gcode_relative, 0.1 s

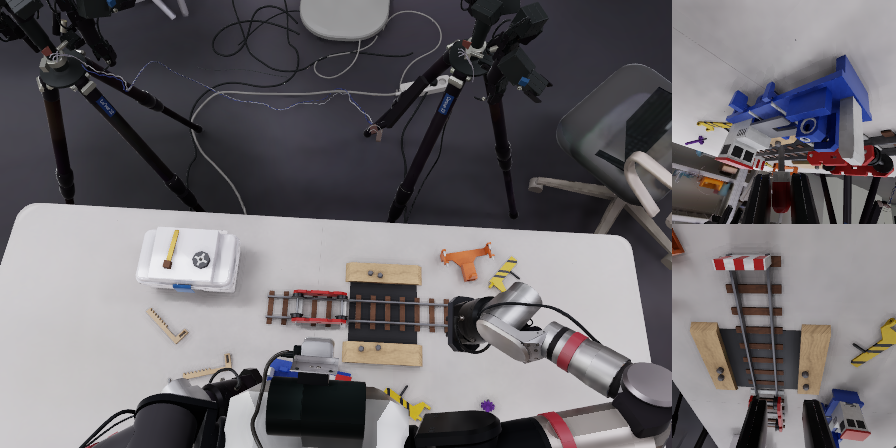R 262 -279 195, 7 24 -97, -100 2 -7, 23. L 111 121 128, 25 -60 -76, 77 60 -22, 12. Camera 46 -34 1358, 37 2 -93, 5 -100 -1

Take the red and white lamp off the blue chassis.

T1 G91 G1 X0.0 Y0.0 Z0.0 A0.0 B0.0 C0.0 S24.2
T2 G91 G1 X-8.3 Y3.2 Z0.7 A1.2 B8.3 C-1.5 S0.0
